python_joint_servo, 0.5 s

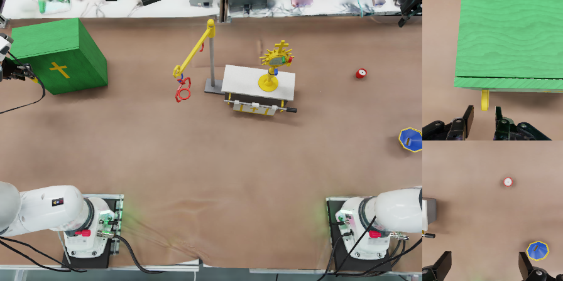R joints 1 1 -8 -94 1 90 -3, 537 -582 416, -10 5 -99, -6 -100 -4, 85. L joints 13 1 14 -135 -11 152 23, 517 771 206, 29 6 -96, 20 -98 0, 30. Camera -38 26 1051, 32 2 -95, 0 -100 -2
right.servo_j([0.024, 0.014, -0.145, -1.644, 0.024, 1.571, -0.052])
right.gripper.move(0.085)
left.servo_j([0.222, 0.012, 0.245, -2.363, -0.190, 2.658, 0.398])
left.gripper.move(0.030)

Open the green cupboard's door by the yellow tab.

left.servo_j([0.221, 0.014, 0.244, -2.363, -0.217, 2.670, 0.428])
